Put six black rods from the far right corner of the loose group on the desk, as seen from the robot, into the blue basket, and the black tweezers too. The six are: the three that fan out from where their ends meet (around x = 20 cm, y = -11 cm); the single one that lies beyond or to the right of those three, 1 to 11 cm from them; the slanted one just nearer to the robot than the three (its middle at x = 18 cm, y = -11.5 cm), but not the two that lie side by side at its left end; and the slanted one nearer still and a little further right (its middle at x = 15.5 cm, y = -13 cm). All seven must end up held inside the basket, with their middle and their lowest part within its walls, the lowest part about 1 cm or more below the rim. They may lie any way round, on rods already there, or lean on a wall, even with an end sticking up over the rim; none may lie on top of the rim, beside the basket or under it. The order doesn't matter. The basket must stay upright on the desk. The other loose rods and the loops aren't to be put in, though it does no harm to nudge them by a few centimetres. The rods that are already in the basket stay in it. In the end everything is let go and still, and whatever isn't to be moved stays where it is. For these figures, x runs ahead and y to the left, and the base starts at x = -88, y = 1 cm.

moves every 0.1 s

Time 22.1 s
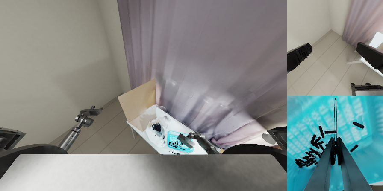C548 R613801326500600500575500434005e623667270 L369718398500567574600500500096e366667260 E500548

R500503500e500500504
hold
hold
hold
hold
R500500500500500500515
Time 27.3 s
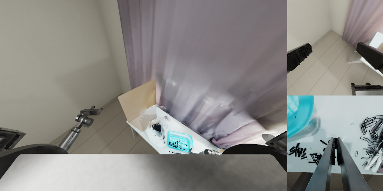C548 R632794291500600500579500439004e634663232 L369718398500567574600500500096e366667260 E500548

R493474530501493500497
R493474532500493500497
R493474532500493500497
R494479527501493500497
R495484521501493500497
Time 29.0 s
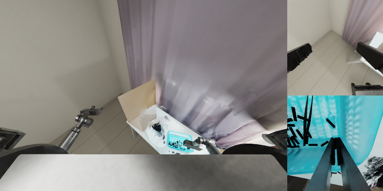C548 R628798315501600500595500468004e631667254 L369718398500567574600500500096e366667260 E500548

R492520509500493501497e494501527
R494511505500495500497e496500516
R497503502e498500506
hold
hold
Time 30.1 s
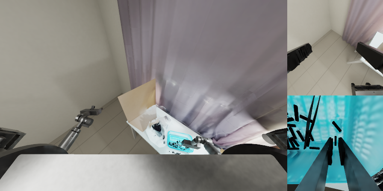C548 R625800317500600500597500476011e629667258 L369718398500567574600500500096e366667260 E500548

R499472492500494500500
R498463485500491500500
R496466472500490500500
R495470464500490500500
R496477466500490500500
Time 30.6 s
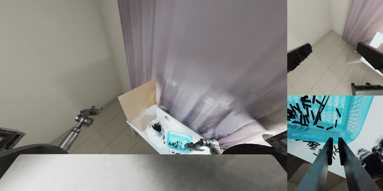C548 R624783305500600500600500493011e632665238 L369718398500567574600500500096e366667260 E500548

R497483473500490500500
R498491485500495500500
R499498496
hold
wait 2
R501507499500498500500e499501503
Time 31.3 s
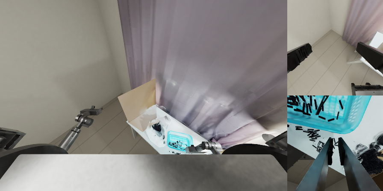C548 R623780300500600500600500500011e633663231 L369718398500567574600500500096e366667260 E500548

R502524495500493500500e494503508
R501539489500488500500e489504512
R497544484499486500500e487505515
R494539483499487500500e488504514
R494524488500491501500e492502509
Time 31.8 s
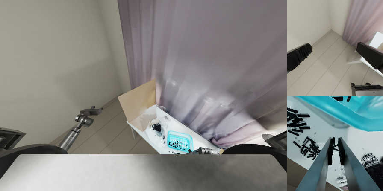C548 R623798294500600500598500520011e629665237 L369718398500567574600500500096e366667260 E500548

R496508495500496501500e497501502
R499501499
hold
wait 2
R500505500
R500510500500501500500
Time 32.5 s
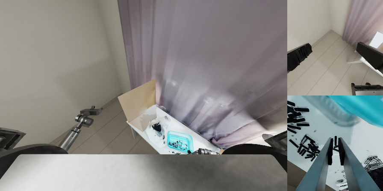C548 R622802292499600500597501524011e628665238 L369718398500567574600500500096e366667260 E500548

R500510500
R500509501
R500506501
R500504501
R500503500
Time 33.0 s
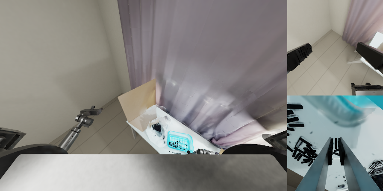C548 R621805292499600500597501523011e628666242 L369718398500567574600500500096e366667260 E500548

hold
R500501500500500500489
R500500501500500500489
R500499501
R500500500
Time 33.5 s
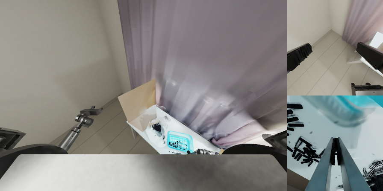C548 R622805292499600500597501523004e628666241 L369718398500567574600500500096e366667260 E500548

hold
R500491500
R500483500
R500472499500499500497
R500462500
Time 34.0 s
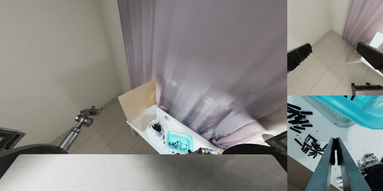C548 R622798293499600500597501523004e628664236 L369718398500567574600500500096e366667260 E500548

R499466512500499499497
R498473525500498499497
R497477532
R497478535501499500497
R497482530501499500497
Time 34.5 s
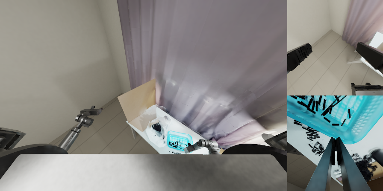C548 R620783305500600500597500526004e627664236 L369718398500567574600500500096e366667260 E500548

R498485524500498500497
R499492513
R500498504
hold
hold
R500504502e500501503
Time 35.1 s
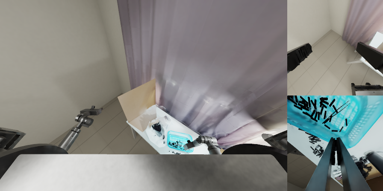C548 R620779311500600500596500527004e627665241 L369718398500567574600500500096e366667260 E500548

R501515506e500502512
R501526511e499504523
R500533514500498500497e499504531
R499535514e499504535
R499533513500498500497e499502536
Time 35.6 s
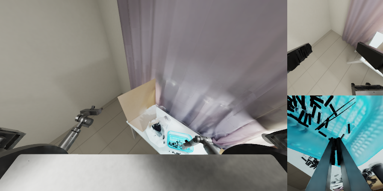C548 R620795317500600500595500530004e626667254 L369718398500567574600500500096e366667260 E500548

R498528509e499501533
R498521506500499500497e499500526
R498512504e500500516
R499504502e500500506
hold
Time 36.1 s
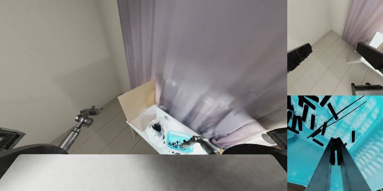C548 R619803319500600500595500531004e626667264 L369718398500567574600500500096e366667260 E500548

hold
hold
hold
R500499500500500501514
R500499500500500501511
R501491500
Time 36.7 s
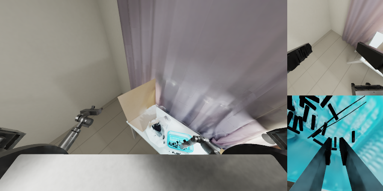C548 R619802319500600500595500531015e626667262 L369718398500567574600500500096e366667260 E500548

R500482500
R500470493500499500500
R500460487
R500465473500498500500
R500471462
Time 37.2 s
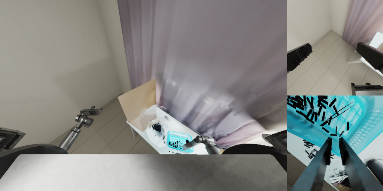C548 R620785312500600500594500533015e628666244 L369718398500567574600500500096e366667260 E500548

R500474459
R500473458500498501500
R500477465
R501483473499498500500
R500491485
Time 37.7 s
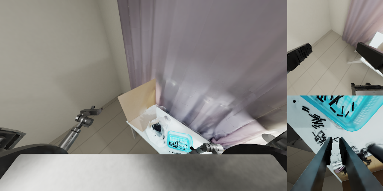C548 R620773294500600500593500536015e631660224 L369718398500567574600500500096e366667260 E500548

R499498496
hold
hold
R500506497e500500499
R500524487e498500499
R501542475500498501500e496500500
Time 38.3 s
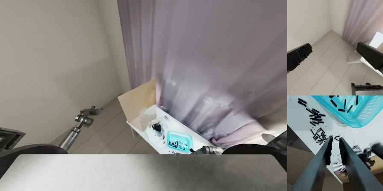C548 R621781290500600500593500537015e630660223 L369718398500567574600500500096e366667260 E500548

R501551465500497501500e495500500
R500549459500498500500e495500501
R499539461499498500500e496500500
R499523473e497500500
R499508490e499500499
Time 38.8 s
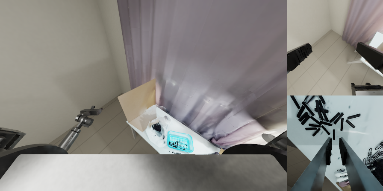C548 R621800273500600500592500540015e628660224 L369718398500567574600500500096e366667260 E500548

R499501498
hold
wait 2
R500504499
R499509498
R499510499
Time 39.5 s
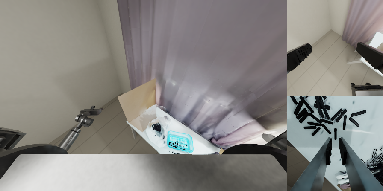C548 R620803272500600499592501540015e628661225 L369718398500567574600500500096e366667260 E500548

R499509500
R500507501
R500505501
R499502503
R498501505
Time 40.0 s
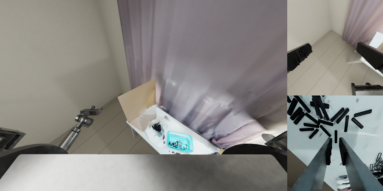C548 R620806273500600499592501540015e628662228 L369718398500567574600500500096e366667260 E500548

R498501505
R498500504
R499500502500500500485
R500500501500500500485
hold
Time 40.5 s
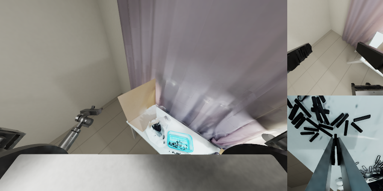C548 R619806275500600499592501540004e627662229 L369718398500567574600500500096e366667260 E500548

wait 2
R501491502500499500497
R501482504500497500497
R501475518501495500497
R503471533501493500497
R504472540500493500497
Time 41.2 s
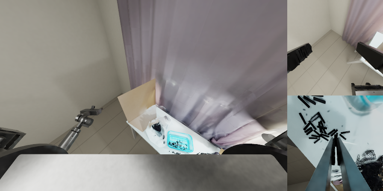C548 R620794284499600499588501547004e629662227 L369718398500567574600500500096e366667260 E500548

R504473542500493500497
R503474543501493500497
R503474543501493500497
R503478535501492500497
R503482528500492500497
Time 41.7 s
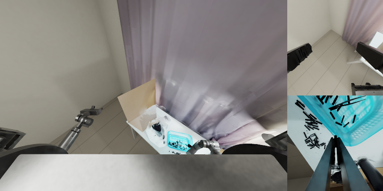C548 R621782304499600500581501558004e632664235 L369718398500567574600500500096e366667260 E500548

R502491515500496499497
R501498505
hold
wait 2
R501504502e500501503
R503512508500498500497e498503512
